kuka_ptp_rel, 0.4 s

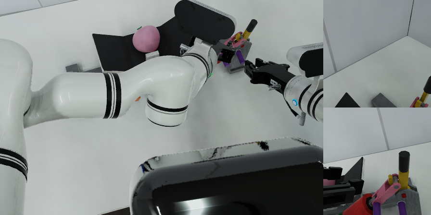R joints -20 106 -110 -116 -156 -37 -162, 365 -223 141, 77 21 -60, 7 -96 -25, 21. L joints -82 -105 154 85 -24 -53 -79, 408 -144 201, 57 -47 -67, -64 -77 -1, 43. Camera 16 71 922, 36 -9 -93, -24 -97 0

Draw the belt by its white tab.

R: PTP_REL {A1 -0.13, A2 -0.06, A3 -0.04, A4 0.00, A5 0.09, A6 0.03, A7 0.00}
R: GRIP(21.3)
L: PTP_REL {A1 1.45, A2 -5.46, A3 -1.51, A4 2.26, A5 2.52, A6 -17.22, A7 -11.50}
L: GRIP(43.8)
